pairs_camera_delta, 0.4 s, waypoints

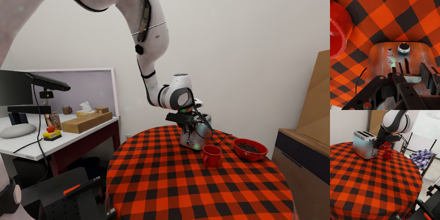R 135 131 689, 20 85 49, -81 -14 57, 33. Camera 422, -1 -97 -25

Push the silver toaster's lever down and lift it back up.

position x=-6 y=-9 z=-10 rotation rx=+0.4 ry=+0.0 rz=-0.2 grip=-33
